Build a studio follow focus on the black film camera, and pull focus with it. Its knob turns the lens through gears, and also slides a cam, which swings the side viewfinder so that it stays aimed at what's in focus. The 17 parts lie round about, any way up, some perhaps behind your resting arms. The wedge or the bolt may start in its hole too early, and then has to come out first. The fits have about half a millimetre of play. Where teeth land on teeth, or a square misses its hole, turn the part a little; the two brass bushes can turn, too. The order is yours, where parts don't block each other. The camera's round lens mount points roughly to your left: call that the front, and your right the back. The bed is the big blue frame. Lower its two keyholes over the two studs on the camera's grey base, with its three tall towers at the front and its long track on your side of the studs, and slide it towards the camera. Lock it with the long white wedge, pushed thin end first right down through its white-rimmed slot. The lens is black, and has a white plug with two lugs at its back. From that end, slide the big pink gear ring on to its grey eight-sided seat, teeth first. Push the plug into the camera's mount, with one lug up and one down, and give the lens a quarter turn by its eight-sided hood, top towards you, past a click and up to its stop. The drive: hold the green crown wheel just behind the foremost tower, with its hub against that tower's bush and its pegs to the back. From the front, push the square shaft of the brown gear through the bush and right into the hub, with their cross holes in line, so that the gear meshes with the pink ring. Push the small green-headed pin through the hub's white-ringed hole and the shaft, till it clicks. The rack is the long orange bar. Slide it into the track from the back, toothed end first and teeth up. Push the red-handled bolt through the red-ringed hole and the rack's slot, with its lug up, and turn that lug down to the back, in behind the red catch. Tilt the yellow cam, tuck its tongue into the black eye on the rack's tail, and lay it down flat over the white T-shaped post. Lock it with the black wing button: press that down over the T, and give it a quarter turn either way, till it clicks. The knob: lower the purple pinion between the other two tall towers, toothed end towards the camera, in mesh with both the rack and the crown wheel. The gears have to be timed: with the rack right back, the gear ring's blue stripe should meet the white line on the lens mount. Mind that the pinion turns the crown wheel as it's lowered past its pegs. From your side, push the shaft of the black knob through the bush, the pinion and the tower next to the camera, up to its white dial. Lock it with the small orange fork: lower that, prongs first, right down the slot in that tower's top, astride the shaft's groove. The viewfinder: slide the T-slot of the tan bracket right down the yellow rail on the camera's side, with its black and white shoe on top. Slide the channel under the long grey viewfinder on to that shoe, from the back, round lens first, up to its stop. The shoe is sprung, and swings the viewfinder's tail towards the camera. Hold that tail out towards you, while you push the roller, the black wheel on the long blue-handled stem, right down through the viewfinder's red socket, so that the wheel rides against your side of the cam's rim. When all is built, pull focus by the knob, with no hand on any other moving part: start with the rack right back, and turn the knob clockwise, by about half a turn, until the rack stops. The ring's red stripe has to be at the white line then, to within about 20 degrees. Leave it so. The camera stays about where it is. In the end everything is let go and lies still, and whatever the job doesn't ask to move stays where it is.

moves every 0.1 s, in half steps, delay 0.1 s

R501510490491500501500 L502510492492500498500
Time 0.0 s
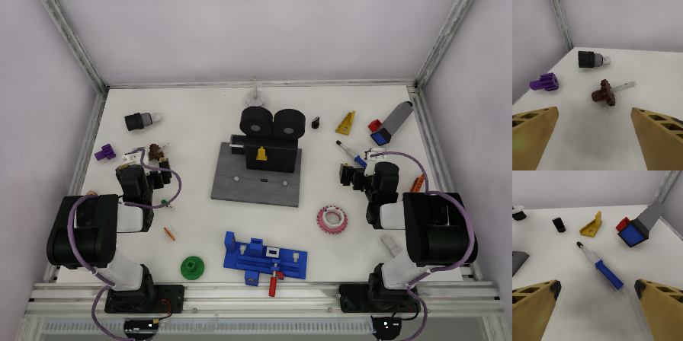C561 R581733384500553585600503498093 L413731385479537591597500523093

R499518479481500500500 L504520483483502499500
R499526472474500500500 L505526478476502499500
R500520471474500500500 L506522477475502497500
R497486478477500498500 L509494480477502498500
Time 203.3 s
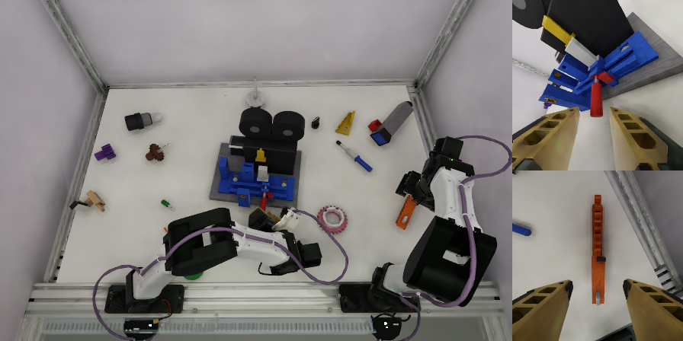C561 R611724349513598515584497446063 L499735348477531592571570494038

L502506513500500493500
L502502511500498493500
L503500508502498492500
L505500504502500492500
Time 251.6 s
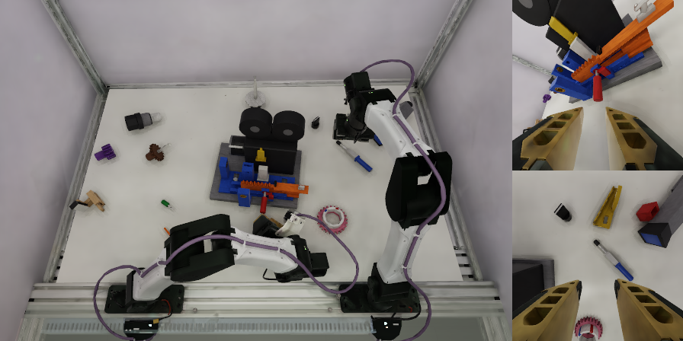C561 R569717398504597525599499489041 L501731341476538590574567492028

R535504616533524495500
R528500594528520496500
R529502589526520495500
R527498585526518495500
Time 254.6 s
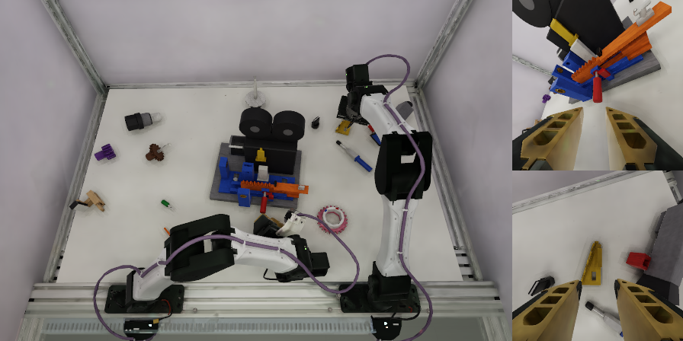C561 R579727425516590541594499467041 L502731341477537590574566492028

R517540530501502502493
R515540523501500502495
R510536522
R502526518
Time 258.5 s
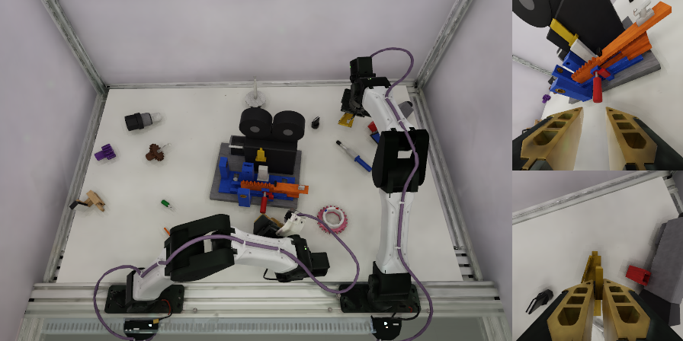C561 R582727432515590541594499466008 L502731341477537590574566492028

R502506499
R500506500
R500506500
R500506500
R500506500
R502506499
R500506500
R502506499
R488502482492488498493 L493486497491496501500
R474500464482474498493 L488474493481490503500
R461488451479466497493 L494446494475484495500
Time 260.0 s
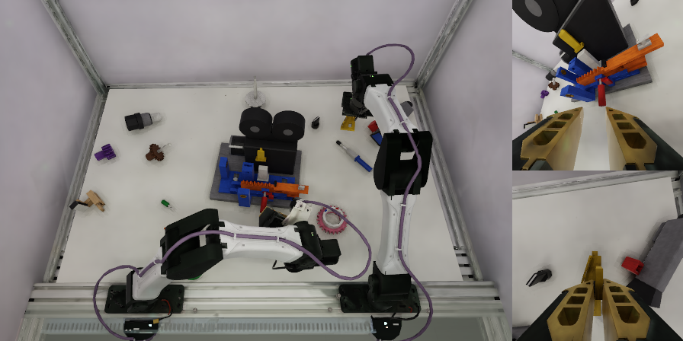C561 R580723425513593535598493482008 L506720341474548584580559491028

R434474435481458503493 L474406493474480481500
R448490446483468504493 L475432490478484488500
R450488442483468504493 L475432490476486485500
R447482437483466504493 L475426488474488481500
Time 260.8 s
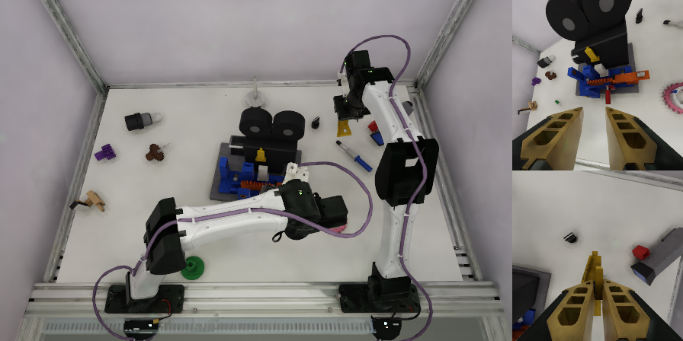C561 R568712413503596528599492514008 L505698342478568570592538492028

R447478422480460506493 L443492523460502493500
R450482420480460506493 L441504519458508494500
R451480417480460506493 L437510520457508492500
R448474412481458508493 L432512527458510487500
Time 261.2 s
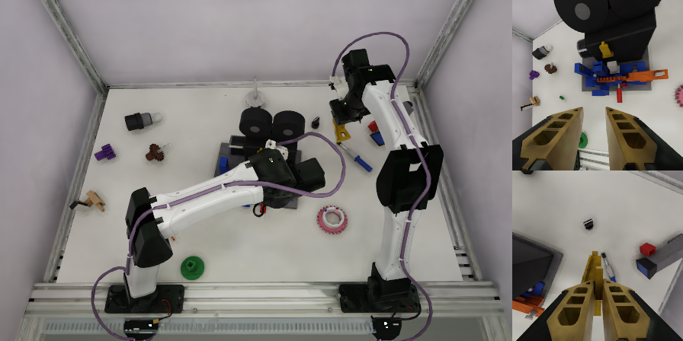C561 R563706405499597524595494531008 L494695348477579557593535489028

R447470411481458508493 L437514524459512481500
R448474410481458508493 L444512520461516477500
R452476407481458508493 L447508518466520470500
R454478403479458509493 L449504517470524465500
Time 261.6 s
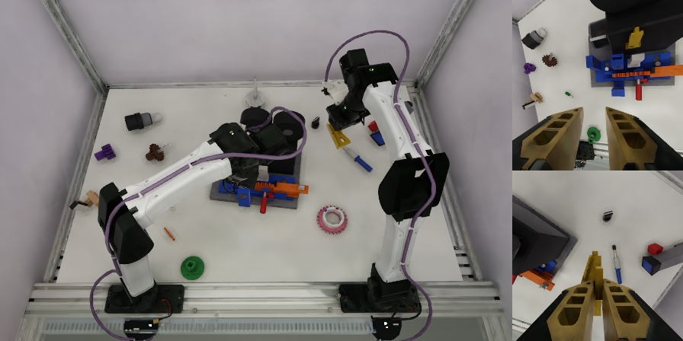C561 R558700396494598519588496547008 L479697354479589541594530484028

R457478404479460509493 L452502514473526463500
R457478401480458510493 L455496512480528458500
R457478397480458510493 L457494511488530455500
R461478399480458510493 L459494507492530455500
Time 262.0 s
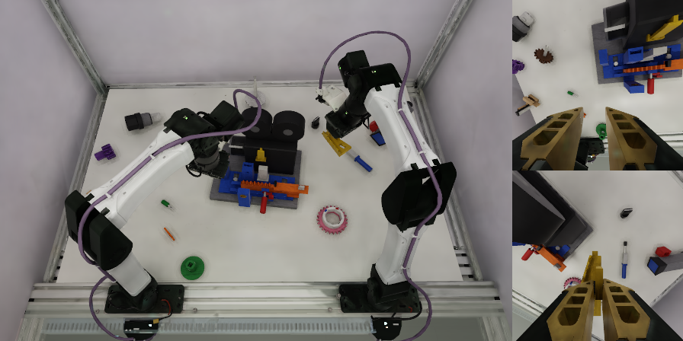C561 R554695386490598515578499562008 L465697357491595530596516478028

R460474405483458511493 L459484507503532453500
R460474409488458510493 L462480508511534450500
R463480417488462510493 L471480507516534454500
R451502443496462505493 L471474507525534455500
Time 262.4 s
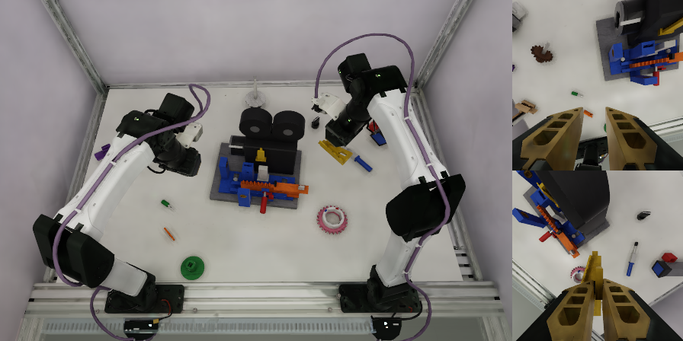C561 R550689376485598511566501575008 L451697358508596528596500473028

R441524472504460502493 L471470507534536457500
R444534487504466502493 L483472506531532463500
R443548501506470501493 L492466510536532467500
R442558507507472500493 L498466511538532470500
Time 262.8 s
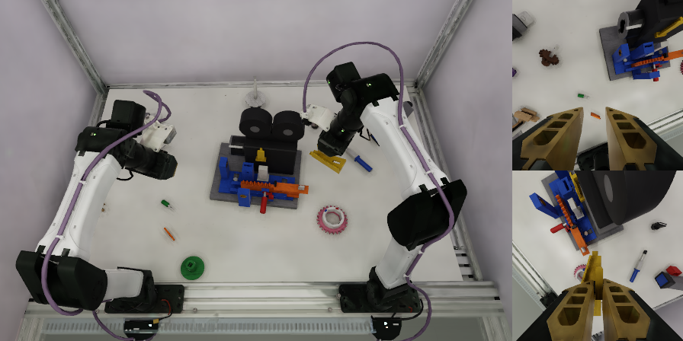C561 R544691371484598509552500585008 L440696357522591536594490466028

R437568505508470497493 L493470507539530472500
R446556504506476498493 L498468508535526477500
R454548503506480498493 L509468511536526482500
R462548501503484498493 L512470511534524483500
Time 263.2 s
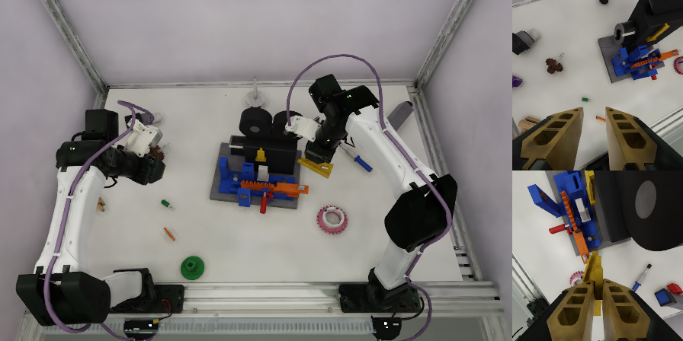C561 R537699371484598510541497591008 L435694357530585544591489459028

R465552494499484496493 L508472509532520484500
R467546490498486497493 L509472511531518485500
R471542492498488497493 L513472513529518486500
R476540492496490498493 L515474512525518486500
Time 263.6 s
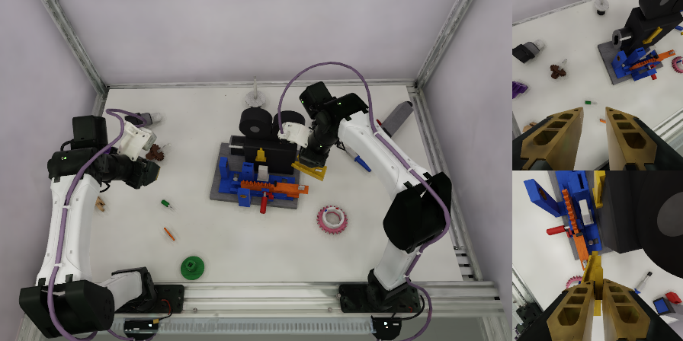C561 R533704371485598511536494593008 L433694357534580549589490455028

R477540491495490496493 L515474512523516488500
R479540490493490497493 L515474512523514488500
R478540488493490497493 L514476510523514488500
R478544488492492495493 L513476508523514488500
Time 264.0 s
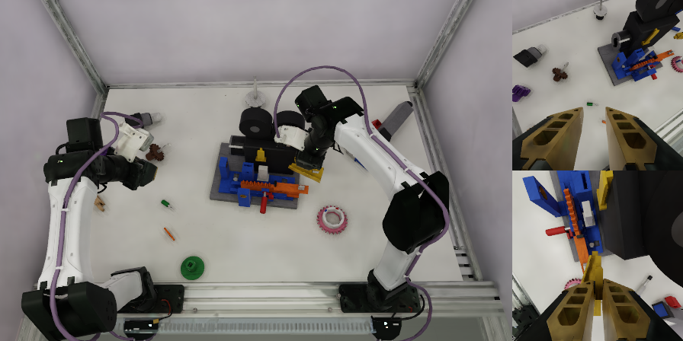C561 R531705370486598512533493594008 L431693357535578551588492453028

R481540489492492495493 L514476510523514488500
R485536491493494497493 L518478512520514487500
R487534492492496498493 L520478513518512488500
R489534490491496497493 L520478513517512489500
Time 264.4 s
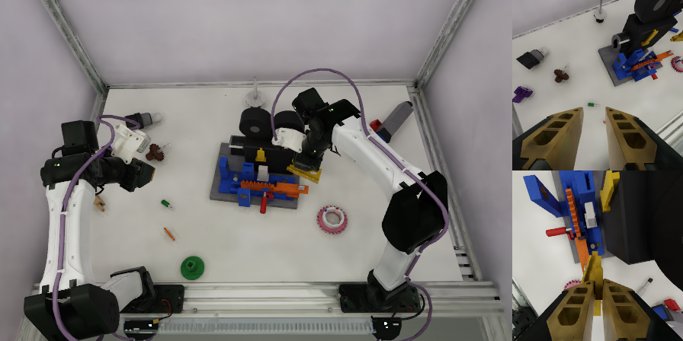C561 R530707370486598513531492595008 L431693357536577553587492452028

R489530490491496497493 L520480513517512489500
R489530490491496497493 L522480512517512489500
R490530492492496498493 L518480510514510489500
R494524494493498497493 L516484506511508491500
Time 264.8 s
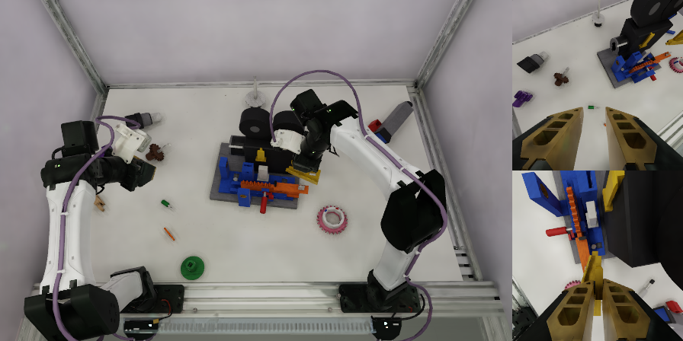C561 R530708369486598511530494595008 L432692358539574555586493449028

R497512495 L510488505507504493500
R496502498 L508494502
L504498499
hold
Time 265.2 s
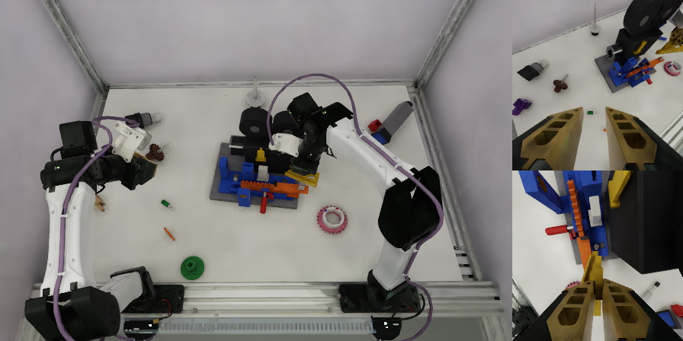C561 R529711369488599509529495595008 L433690359542570557584492447028

hold
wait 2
R494508494498498501493 L486500500504496502500
R489520490 L469498501512490504500
R485530488494496499493 L456494502519488507500
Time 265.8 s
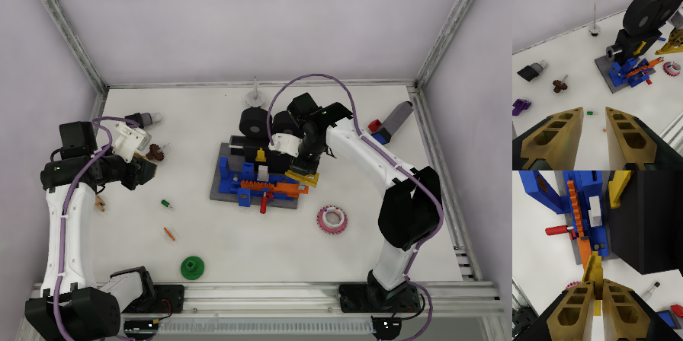C561 R529712369488599508529495596008 L433690359542570558585493447028

R481534486494496499493 L453488504524488511500
R485530491494498499493 L482496505530490521514
R488530489494498499493 L509508503533490529514
R493520493 L539516498533494533524
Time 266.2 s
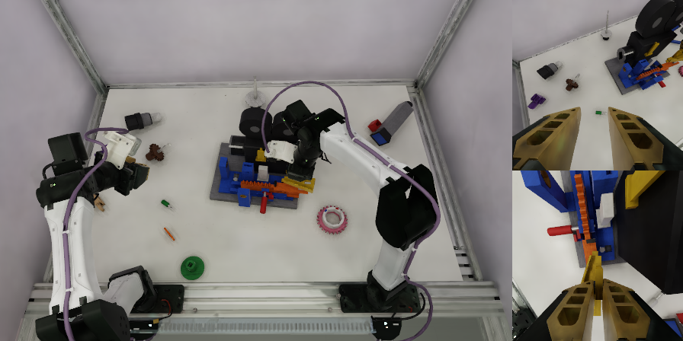C561 R526716366489599506526497597008 L428691358535565568588502453038

R495512496 L550512501532494531517
R497506499 L531506511526488526509
R499506498 L527504516528484525518
R499506498 L533504517531484525518
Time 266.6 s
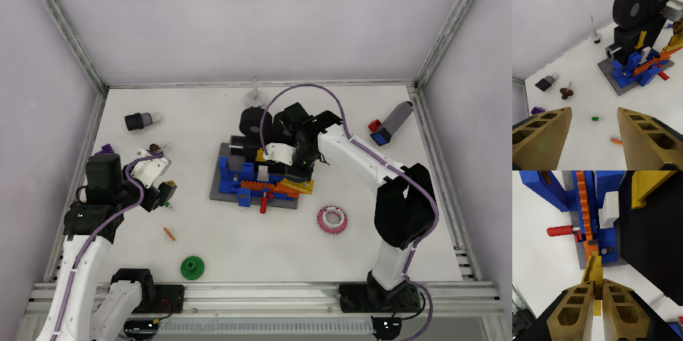C561 R526717366489599505525498597008 L440695354533560573582520447062

R501506497 L521498517526484519509
R501506497 L522490519531482518505
R501504497 L527484523536480519500
L527486516531484515500
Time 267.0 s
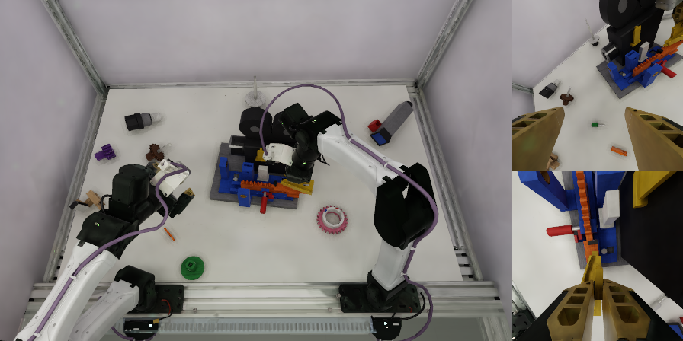C561 R526718366489599505525498597008 L449698354530556577577534446079

L530484516532484513500
L529478522536480512500
L541482516534486511500
L548488512534488511500
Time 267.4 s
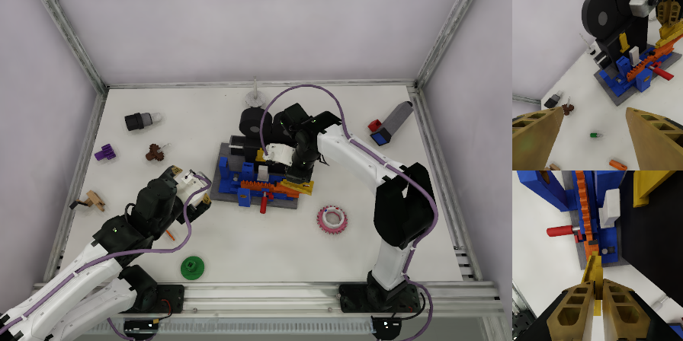C561 R526718366489599505526499597008 L459699352531548582570547446080

L548490512534488511500
L559490507534492511500
L536482512529488508500
L536482512529488508500
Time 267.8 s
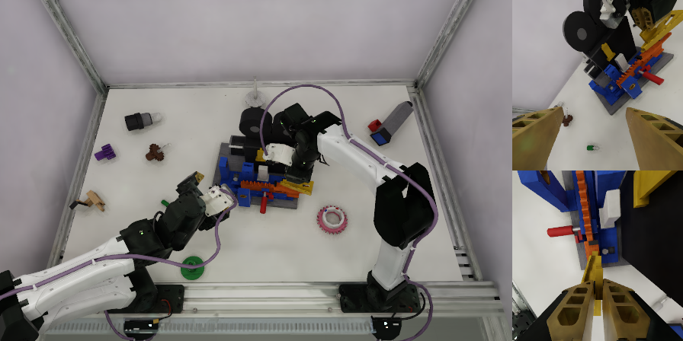C561 R526718366489599504526499597008 L470702351532543584562558447080

L544486505533490510500
L563496497533496517500
L566504495535498520500
L564498496536496519500
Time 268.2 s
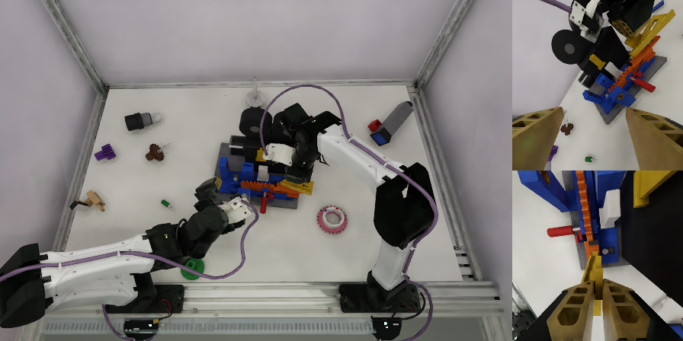C561 R526718366489599504526499597008 L481705349533538587555567450080

L562496496535496518500
L559498495535496518500
L556496497533494517500
L549492499530494514500
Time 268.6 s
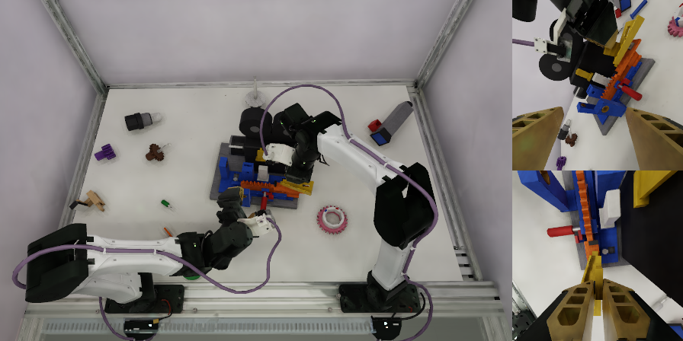C561 R526718366489599504526499597008 L492710346534532588542579455080

L543486501528494510500
L531472504523492502500
L527472504519492500500
L522474505514490500500
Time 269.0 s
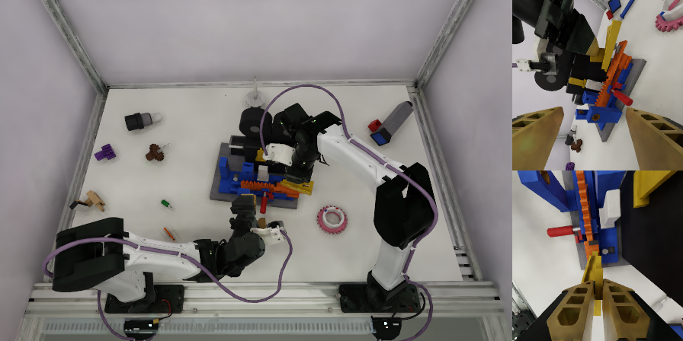C561 R526718366489599504526499597008 L498713345535528589532586460080

L521484503513492501500
L518488502511492502500
L516490502511492502500
L516490502511492502500
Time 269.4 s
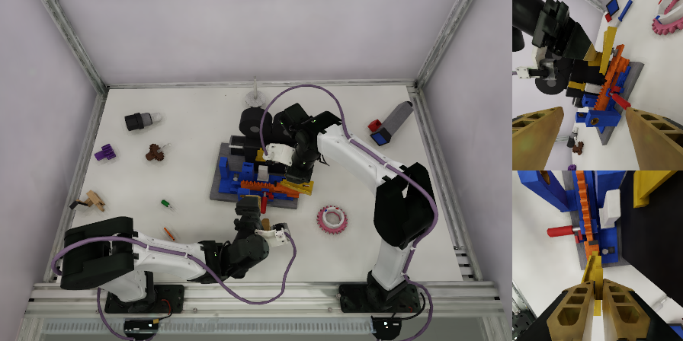C561 R526718366489599504526499597008 L500714344535528589530587461080

L517490501510492501500
L517488501510490501500
L514482503509490499500
L509478506511490498500
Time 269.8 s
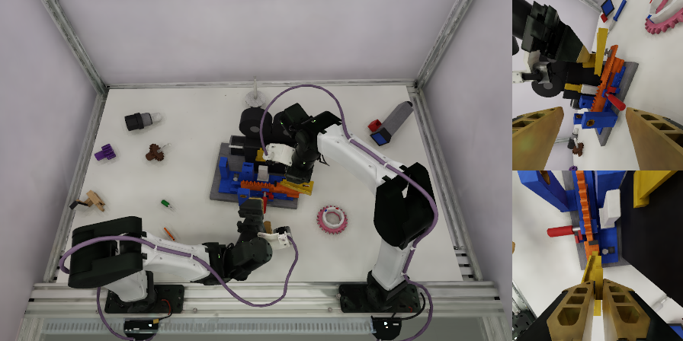C561 R526718366489599504526499597008 L502716344536528589527588461080

L504478507511488498500
L504480507509488499500
L504480507508488497500
L502484506508490497500
